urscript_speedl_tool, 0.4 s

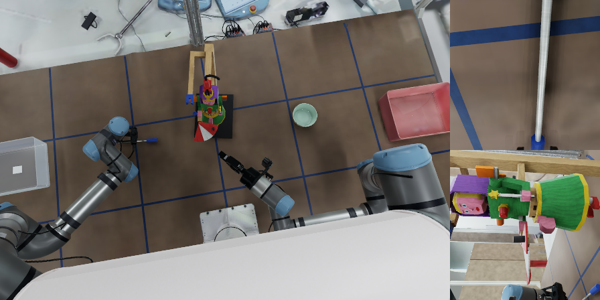R -16 1067 175, -76 10 64, 8 100 -6, 31. L -573 1317 283, -48 88 -3, 6 1 -100, 28. Camera 1347, -1 98 18, 100 1 0

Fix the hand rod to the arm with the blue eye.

speedl(in_tool([0.000, 0.000, 0.000, 0.00, 0.00, 0.00]), a=5) # right
rq_move(165) # right
speedl(in_tool([0.001, -0.001, 0.010, 0.00, 0.00, 0.00]), a=5) # left
rq_move(173) # left
